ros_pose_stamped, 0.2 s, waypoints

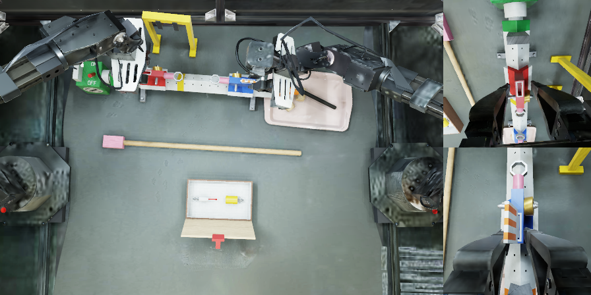R 231 -74 113, 3 60 -80, 100 -7 -2, 14. L 255 172 112, 0 -1 -100, 100 -7 0, 32. Camera -1 4 897, 10 -1 -99, 0 -100 1
right_pose: {position: {x: 0.2313, y: -0.0738, z: 0.1128}, orientation: {x: -0.695, y: -0.644, z: -0.228, w: 0.224}}
right_gripper: {position: 0.0137}
left_pose: {position: {x: 0.2549, y: 0.1720, z: 0.1120}, orientation: {x: 0.731, y: 0.683, z: -0.002, w: 0.002}}
left_gripper: {position: 0.0321}

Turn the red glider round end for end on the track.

right_pose: {position: {x: 0.2314, y: -0.0738, z: 0.1128}, orientation: {x: -0.695, y: -0.644, z: -0.228, w: 0.224}}
right_gripper: {position: 0.0000}
left_pose: {position: {x: 0.2526, y: 0.1726, z: 0.1092}, orientation: {x: 0.734, y: 0.680, z: -0.002, w: -0.002}}
left_gripper: {position: 0.0335}
